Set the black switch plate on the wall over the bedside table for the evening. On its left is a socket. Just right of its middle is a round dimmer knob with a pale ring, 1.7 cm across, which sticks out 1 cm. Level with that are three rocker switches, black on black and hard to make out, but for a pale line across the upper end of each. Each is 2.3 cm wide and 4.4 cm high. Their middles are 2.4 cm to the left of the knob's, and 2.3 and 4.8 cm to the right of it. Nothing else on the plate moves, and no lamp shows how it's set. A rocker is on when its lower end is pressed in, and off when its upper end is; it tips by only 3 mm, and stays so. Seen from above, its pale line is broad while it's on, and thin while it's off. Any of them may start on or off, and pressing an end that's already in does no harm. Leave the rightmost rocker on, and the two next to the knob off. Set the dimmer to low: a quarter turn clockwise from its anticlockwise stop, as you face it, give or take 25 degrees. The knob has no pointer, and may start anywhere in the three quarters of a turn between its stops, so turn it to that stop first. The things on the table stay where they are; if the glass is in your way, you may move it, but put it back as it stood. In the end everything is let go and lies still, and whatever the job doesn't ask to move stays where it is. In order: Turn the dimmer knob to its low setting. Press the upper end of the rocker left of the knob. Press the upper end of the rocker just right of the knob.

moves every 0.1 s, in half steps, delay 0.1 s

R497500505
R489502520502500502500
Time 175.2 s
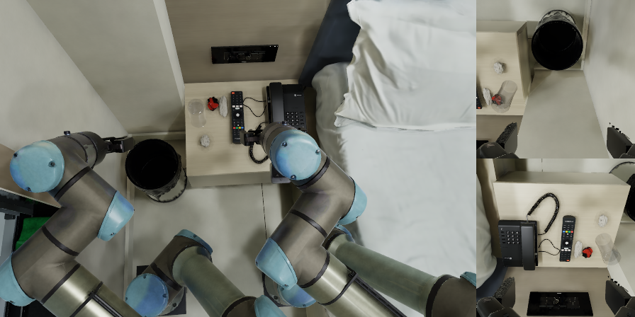C573 R526695328496588548400500492087 L427696320499589546400502494088

R474506542505502503500
R463512564507502505500
R458520581509504505500
R456526598511504504500
R458534612513504506500
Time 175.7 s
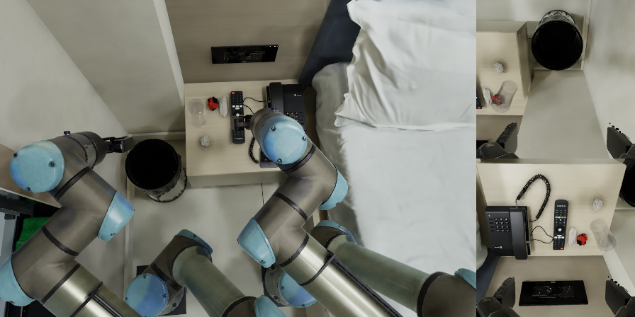C573 R518698342494585553400497494087 L427696320499589546400502494088

R464540623515504506500
R475546627517504505500
R485552630517506504500
R499556626517506504500
R508560618517506504500
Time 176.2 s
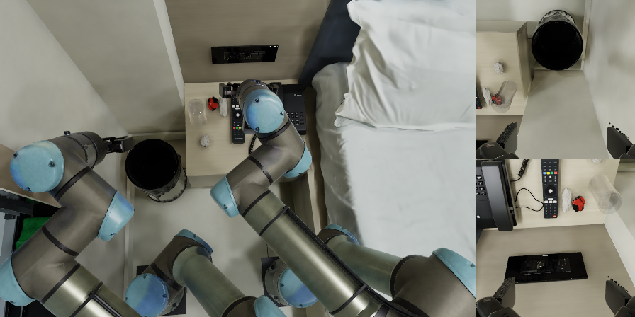C573 R512708371493577564400493497087 L427696320499589546400502494088

R517560609516506502500
R523558596514506502500
R529552581512506500500
R528546563510504500500
R523536547508502499500
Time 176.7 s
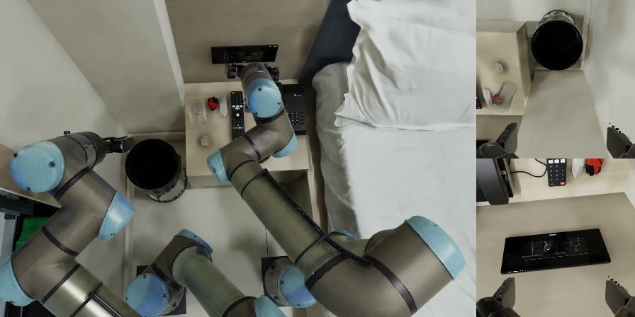C573 R517720392495569572400492500087 L427696320499589546400502494088

R516524528
R508512513
R502504502
hold
hold
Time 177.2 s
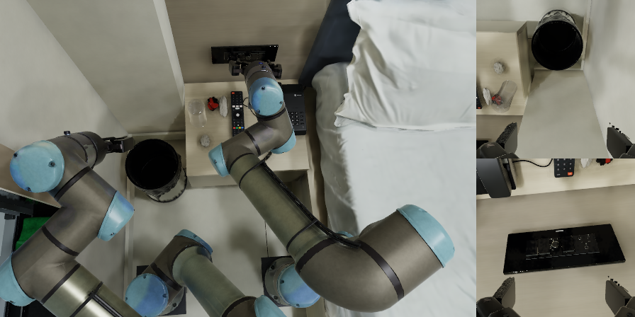C573 R519722396495567574400492500087 L427696320499589546400502494088

hold
R501508506506510511460
R500516510510518525460
R498522514513526532460
R498522514511524533460
R500522514511526533472
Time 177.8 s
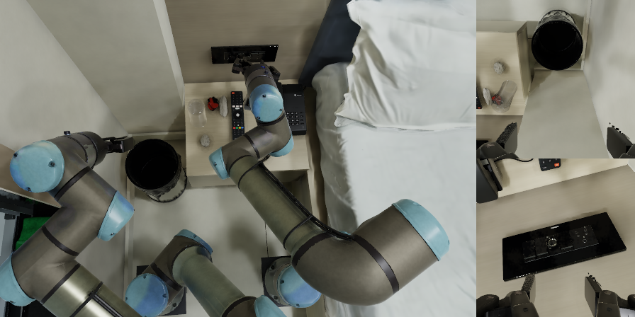C573 R519725398494561579404475512045 L427696320499589546400502494088

R500524512511524535479
R500524512511524535495
R498524514511522535500
R498522514511520535500
R498522514511520535500
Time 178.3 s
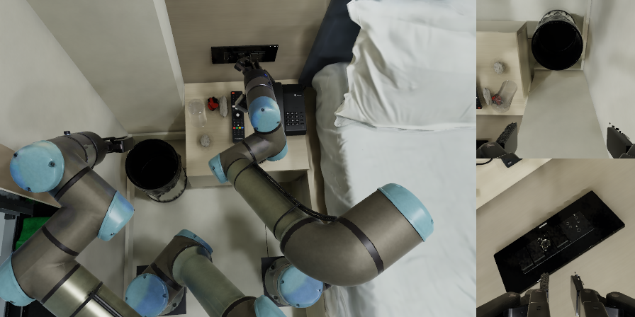C573 R519730401493552585418448525024 L427696320499589546400502494088

R498522512511520535500
R500524514512520537500
R498524512512518537500
R498524514512518537500
R500522514512516537500
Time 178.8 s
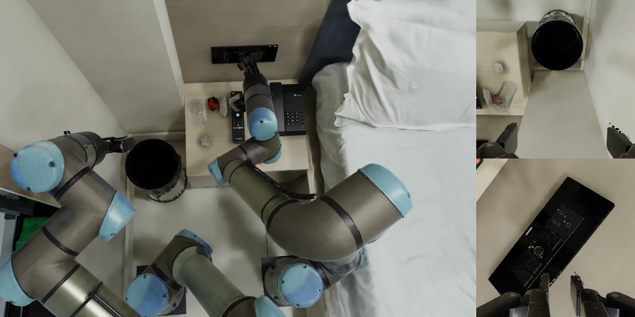C573 R518735405493540591444423530024 L427696320499589546400502494088

R498524514512516539500
R500524512512514539500
R500524512510514539500
R498522512510512539500
R500522514510512539500
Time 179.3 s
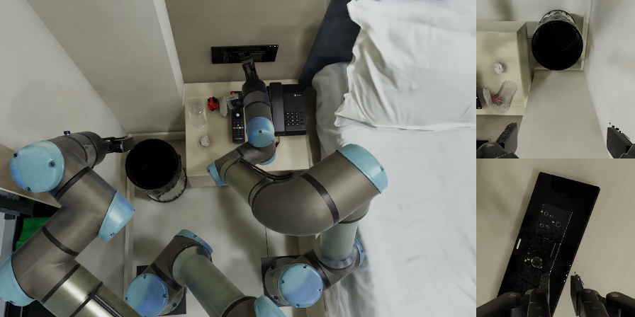C573 R518739407493530595471408527024 L427696320499589546400502494088

R500522516512512539500
R500522516512512541500
R500522514512510541500
R500520514510508541500
R501514508506504525500
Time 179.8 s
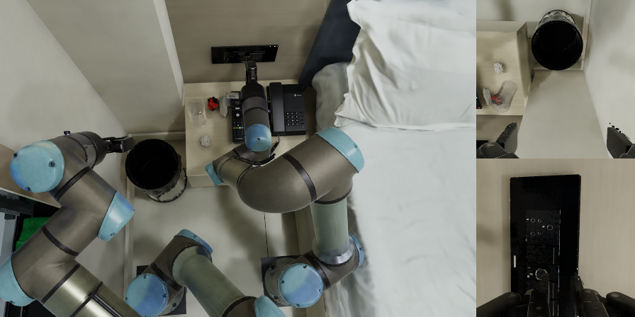C573 R518744411493518598506402519024 L427696320499589546400502494088

R500514510506504523500
R500514510508504525500
R502516510508504527500
R501512508508504523500
R501512508506504523500
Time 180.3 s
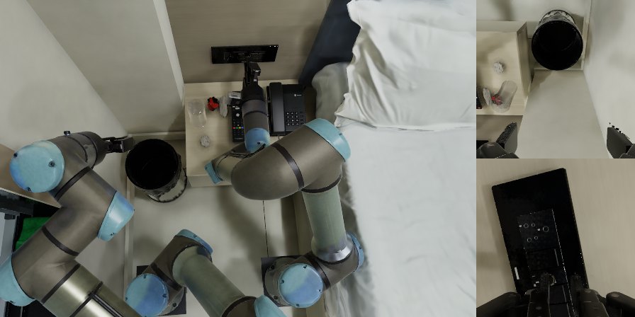C573 R518747412493511599525404513024 L427696320499589546400502494088

R500514510506504525500
R499510506505502517500
R501510506504500516500
R501510506504500516500
R501512506505500519500
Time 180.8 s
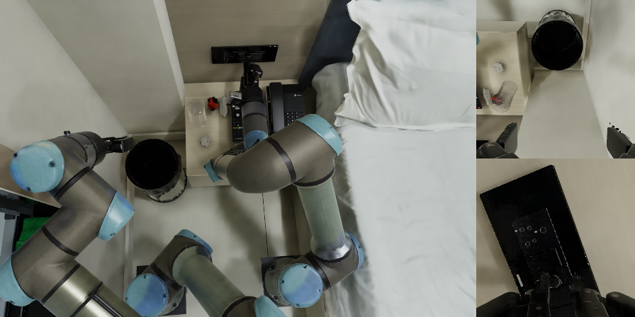C573 R518749414492506599540409509024 L427696320499589546400502494088

R499510506504502516500
R501508506504502514500
R501506506503502508500
R499502506
R499502506
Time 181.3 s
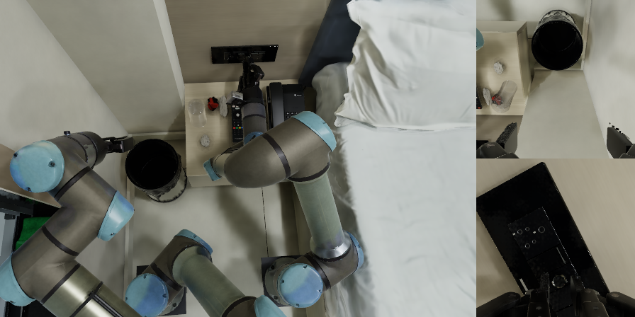C573 R518750415493503600546412506024 L427696320499589546400502494088

R499502506
R501502506
R501502506
R501502506
R501502506
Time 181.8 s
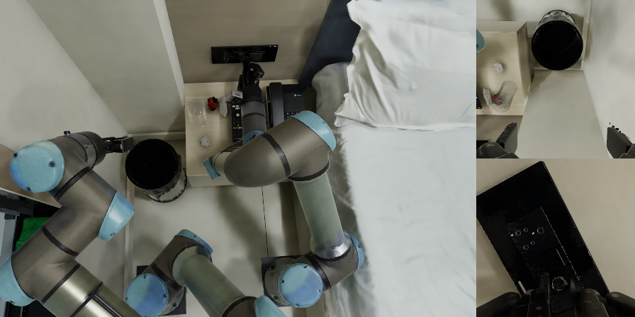C573 R517750416493503600547412506024 L427696320499589546400502494088

R501502508
R499502508
R499504506
R499502506
R501502506
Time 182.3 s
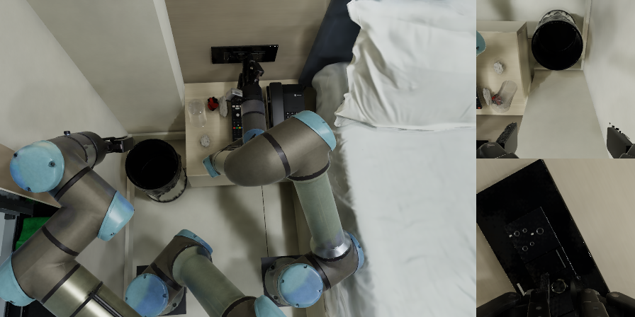C573 R517750418493503600547412506024 L427696320499589546400502494088

R501502504
hold
hold
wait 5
R500500502500500500492
R500500502500500500492
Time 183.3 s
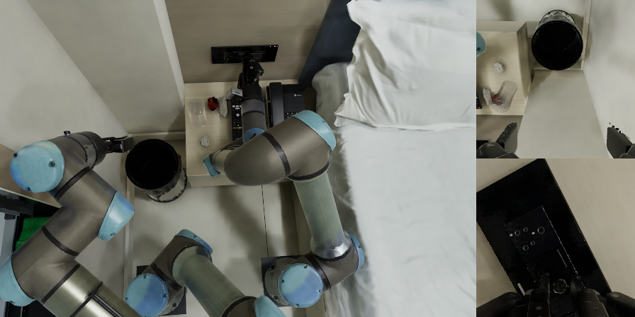C573 R517750418493503600546412506023 L427696320499589546400502494088

R502498502500498488493
R504496499500498476500
R502496500503498441500
R500494500507498412500
R498494500510496393500
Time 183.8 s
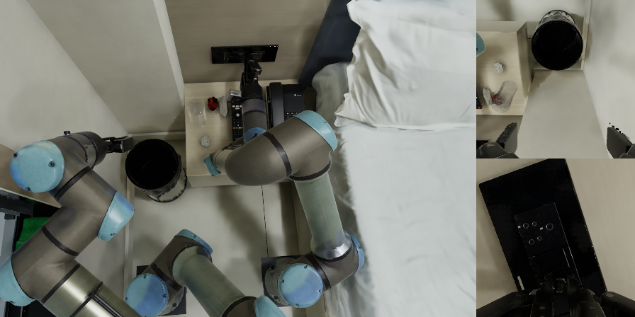C573 R518750418493504600515401505016 L427696320499589546400502494088

R496496501510496393500
R496496499508496394500
R498496498508496394500
R498498498508496392500
R498498500510496393500
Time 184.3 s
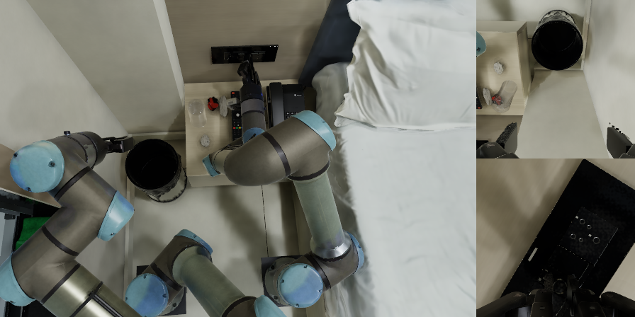C573 R517750418493504600428430498016 L427696320499589546400502494088

R498498500510496393500
R496500501508496394500
R496500499508496392500
R496500499508496392500
R498500500508496394500
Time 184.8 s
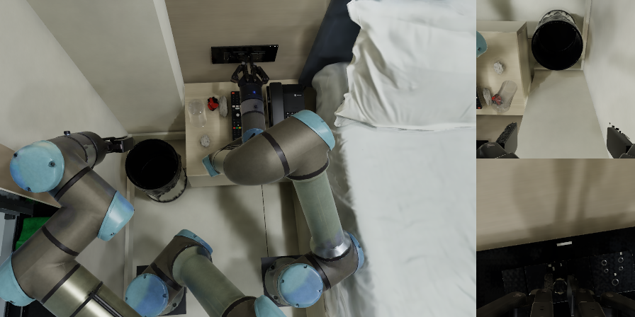C573 R517750418493503600401510493016 L427696320499589546400502494088

R498502500508496394500
R498502500508496394500
R498502500508496392500
R498500500506496392500
R498502500506496392500
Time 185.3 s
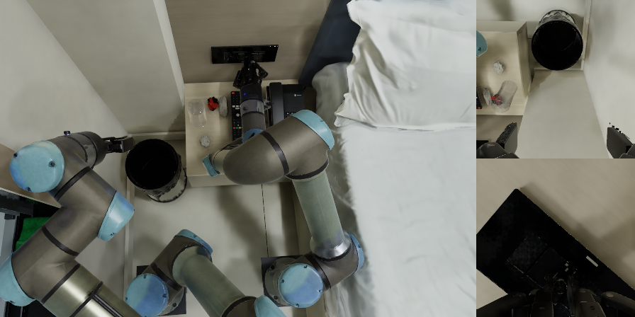C573 R518750418493503600444582493016 L427696320499589546400502494088

R500502500506496392500
R500502500508494392500
R500502500508494392500
R500502500508496392500
R502502500508496394500
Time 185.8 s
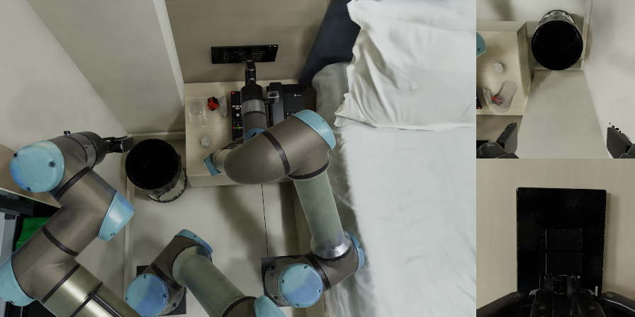C573 R518750418493503600518598498016 L427696320499589546400502494088

R502502500506496394500
R502502500506496392500
R502502500506498392500
R502502500508498392500
R502502500508498392500
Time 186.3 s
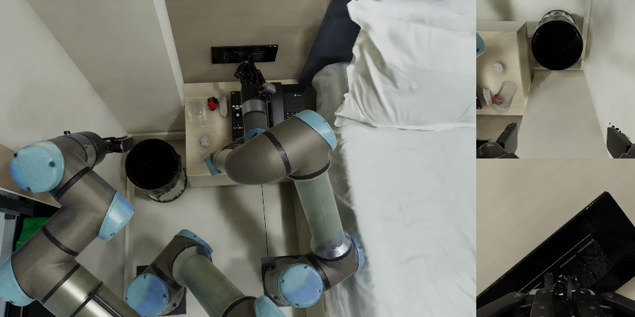C573 R518750418493503600590542505016 L427696320499589546400502494088

R504500499508496392500
R504500501506496392500
R504500501506496392500
R504496501508498392500
R504496499510498393500
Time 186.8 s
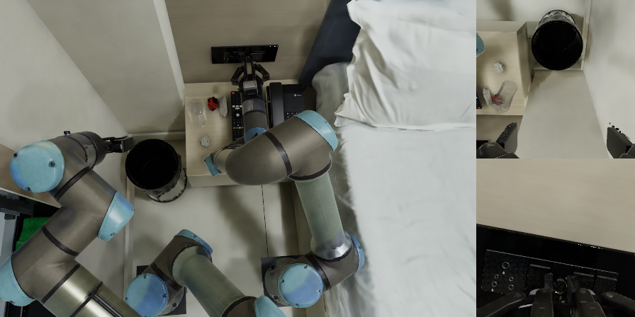C573 R518750418492504600590457509016 L427696320499589546400502494088

R504496499510498393500
R504494499506500445500
R504496499499502496500
R506496501496502551500
R504496499496502567500
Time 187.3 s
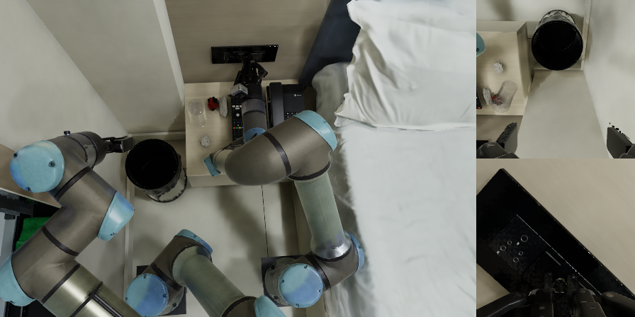C573 R518751418492504600581442509016 L427696320499589546400502494088

R504496499496504580500
R506496499496504580500
R506498501494504580500
R504498501496504580500
R506500501494504578500
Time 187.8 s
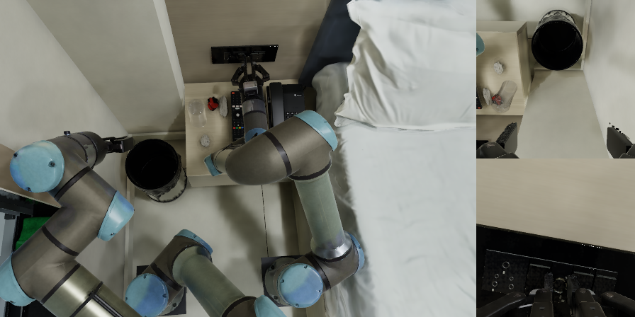C573 R517750418492504600600502508016 L427696320499589546400502494088

R506500501494504578500
R506500501494504578500
R504500501494504578500
R504500499494506578500
R504502499494504578500
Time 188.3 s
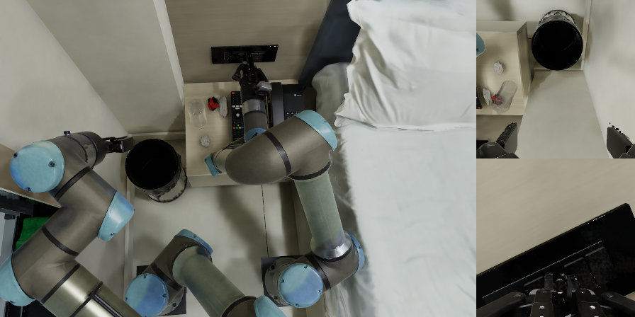C573 R517750418492504600583555505016 L427696320499589546400502494088

R502500498495504549500
R500498498499502520500
R501498492
R502498488
R502500486
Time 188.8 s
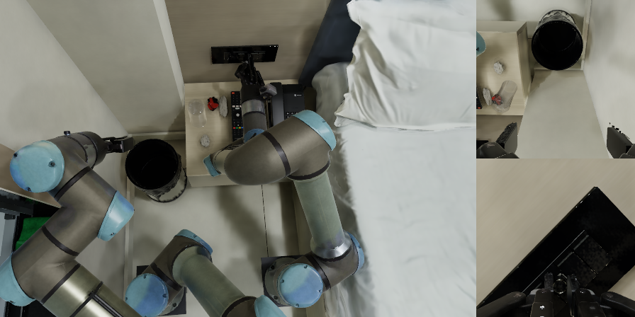C573 R518751417493504600570572502016 L427696320499589546400502494088

R499496492503498455500
R497496496506496410500
R498496498509494375500
R500496498509494375500
R500484500508498422500
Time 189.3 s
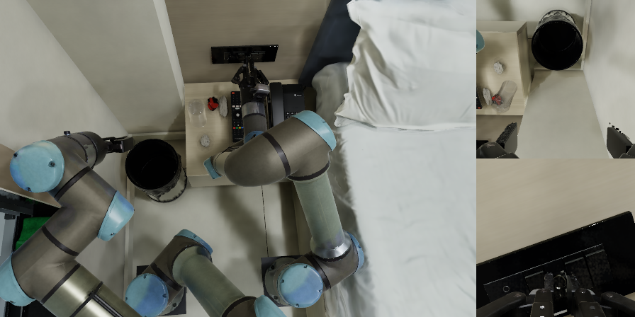C573 R518751416492504600599514507016 L427696320499589546400502494088

R501472504507500469500
R501464506507500503500
R499468504506500501500
R502480502
R500490500
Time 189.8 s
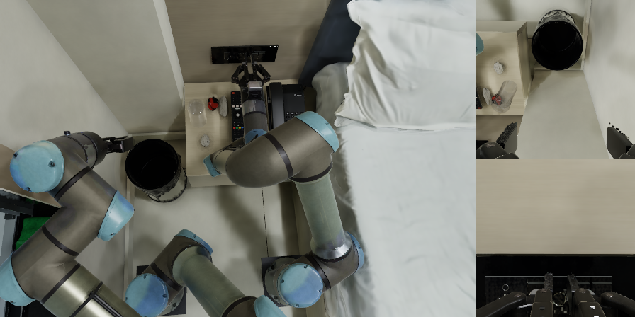C573 R518746417493500600600500507016 L427696320499589546400502494088

R498494500
R498496500
R500496500
R500496500
R500496500
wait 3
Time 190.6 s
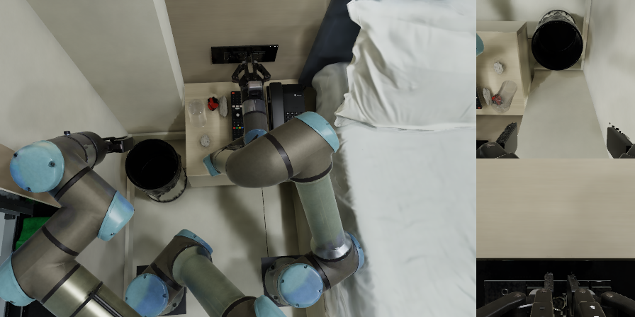C573 R518745417493500600600500507016 L427696320499589546400502494088

R498500502500500500518
R499500504500500500518
R499500506500500500517
R499502506
R501504506
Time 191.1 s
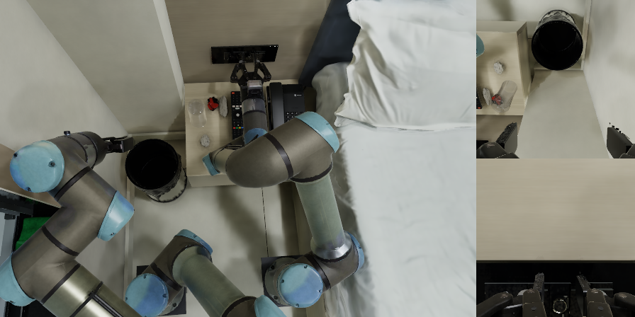C573 R517744418493500600600500507034 L427696320499589546400502494088

R501504506
R501504506
R501504506
R501506506
R501506506
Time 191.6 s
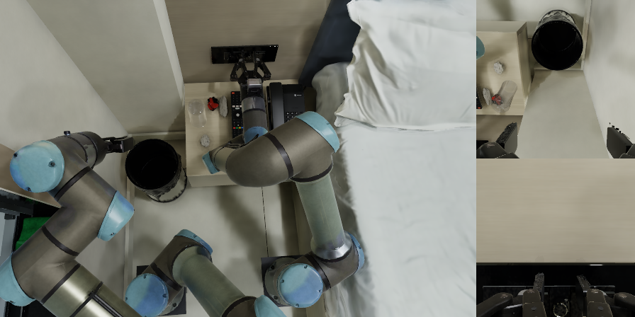C573 R517744419493500600600500507034 L427696320499589546400502494088

R501506506
R501504506
R501504504
R500504502
R500506500
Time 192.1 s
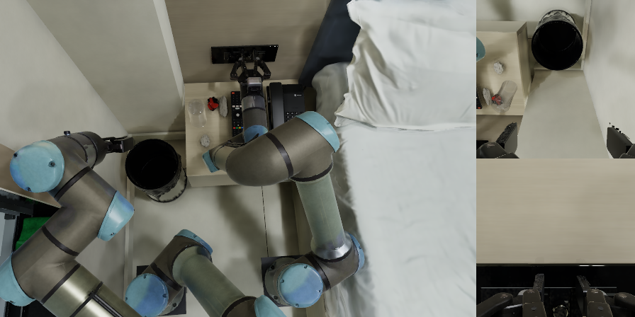C573 R517744420493500600600500507034 L427696320499589546400502494088

R502506500
R502504500
hold
R500500488500500500540
R502498475500500500540
R502496471500500500540
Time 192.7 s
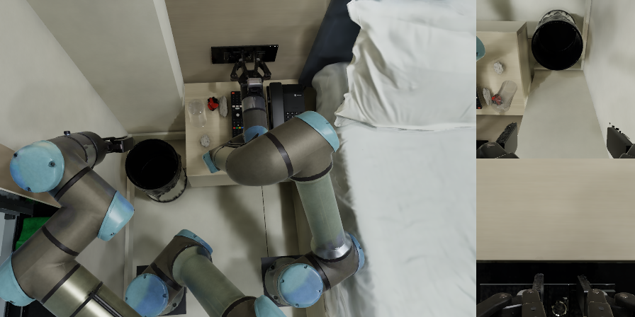C573 R518745417493500600600500507056 L427696320499589546400502494088

R500484476492500501538
R499476480484500502525
R501470480478500503511
R502476486484500502500
R500478484484500502500
